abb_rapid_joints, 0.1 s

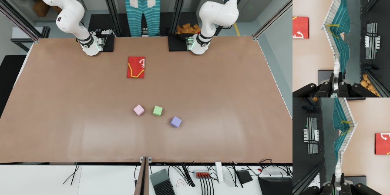R joints 72 -28 32 -116 15 94 10, -180 -124 468, -3 3 -100, 100 2 -3, 12. L joints -28 -49 -54 -110 -40 83 10, -175 93 477, -2 -8 -100, -100 0 2, 11. Camera 824 29 937, -33 -2 -94, 0 100 -2
T_ROB_R: MoveAbsJ [71.5,-27.9,31.8,-116.2,15.1,94.1,9.6], vmax, fine, tool0;
T_ROB_R: g_MoveTo 11.8;
T_ROB_L: MoveAbsJ [-28.4,-49.5,-54.2,-110.4,-39.6,82.8,9.8], vmax, fine, tool0;
T_ROB_L: g_MoveTo 11.3;

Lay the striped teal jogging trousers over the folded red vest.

T_ROB_R: MoveAbsJ [70.7,-35.3,23.6,-128.8,13.2,100.7,-1.3], vmax, fine, tool0;
T_ROB_R: g_MoveTo 0.1;
T_ROB_L: MoveAbsJ [-29.4,-51.9,-49.6,-123.2,-37.2,89.6,19.4], vmax, fine, tool0;
T_ROB_L: g_MoveTo 0.4;
